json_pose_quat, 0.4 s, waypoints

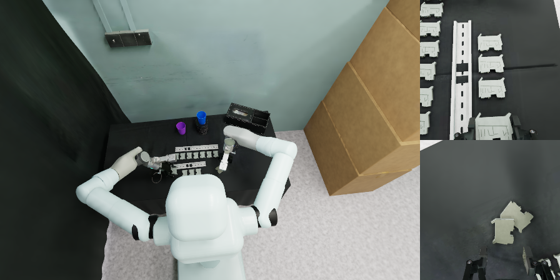R 423 -146 70, -10 12 -99, 38 92 8, 47. L 398 175 62, 1 -57 -82, -100 -1 -1, 47. Camera -177 -25 1336, 52 -3 -85, -10 -100 -2
{"right": {"position": [0.423, -0.146, 0.070], "rotation": [0.063, -0.189, -0.979, -0.050], "gripper": 0.047}, "left": {"position": [0.398, 0.175, 0.062], "rotation": [0.209, 0.677, -0.671, 0.217], "gripper": 0.047}}

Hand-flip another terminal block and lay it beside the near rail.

{"right": {"position": [0.423, -0.146, 0.061], "rotation": [0.062, -0.189, -0.979, -0.050]}, "left": {"position": [0.396, 0.172, 0.055], "rotation": [0.210, 0.678, -0.670, 0.216], "gripper": 0.036}}
